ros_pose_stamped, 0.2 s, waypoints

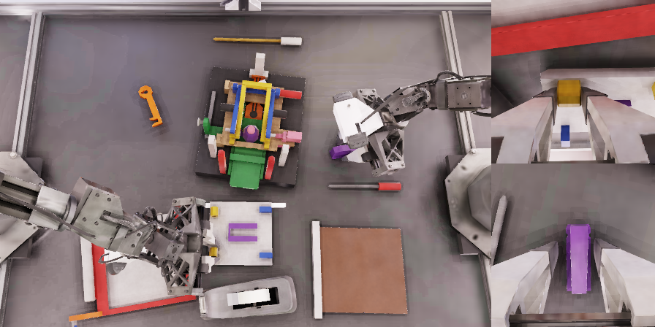R 105 -191 32, -11 41 -90, 97 25 0, 27. L -83 59 25, -1 -45 -89, 100 -2 0, 16. Camera -161 14 798, 30 -2 -96, -1 -100 1
right_pose: {position: {x: 0.1052, y: -0.1906, z: 0.0324}, orientation: {x: -0.598, y: -0.771, z: -0.133, w: 0.174}}
right_gripper: {position: 0.0272}
left_pose: {position: {x: -0.0829, y: 0.0593, z: 0.0252}, orientation: {x: 0.695, y: 0.681, z: -0.166, w: 0.162}}
left_gripper: {position: 0.0163}

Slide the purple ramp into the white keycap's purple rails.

right_pose: {position: {x: 0.1062, y: -0.1836, z: 0.0266}, orientation: {x: -0.598, y: -0.770, z: -0.137, w: 0.176}}
right_gripper: {position: 0.0263}
left_pose: {position: {x: -0.0829, y: 0.0592, z: 0.0253}, orientation: {x: 0.695, y: 0.681, z: -0.167, w: 0.162}}
left_gripper: {position: 0.0012}
